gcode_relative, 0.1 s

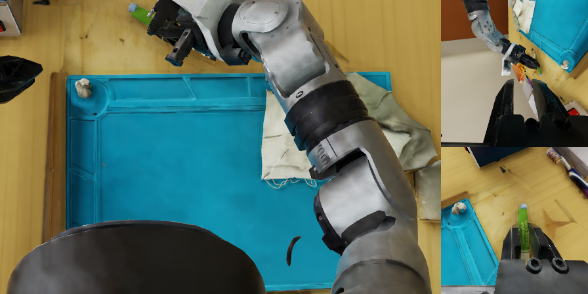R 363 -12 21, 33 63 -70, 87 -49 -2, 13. L 257 106 144, 33 -86 -38, -4 39 -92, 23. Camera 2 0 853, 26 -8 -96, -1 -100 8

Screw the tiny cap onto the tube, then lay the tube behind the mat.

T1 G91 G1 X0.5 Y0.2 Z0.4 A-0.1 B-0.2 C-0.2 S0.0
T2 G91 G1 X0.0 Y0.0 Z0.0 A0.0 B0.0 C0.0 S24.0
